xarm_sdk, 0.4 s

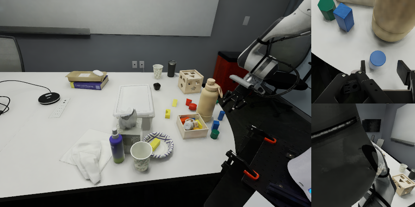R 377 -317 81, 24 52 -82, 90 -43 -2, 54. Camera 178 515 605, 56 -60 -57, -71 -71 4
arm.set_servo_cartesian([376.8, -316.6, 81.0, -179.0, -34.7, 63.7])
arm.set_gripper_position(517)

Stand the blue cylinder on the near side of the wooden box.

arm.set_servo_cartesian([382.0, -297.4, 45.2, -180.0, -33.4, 65.1])
arm.set_gripper_position(513)
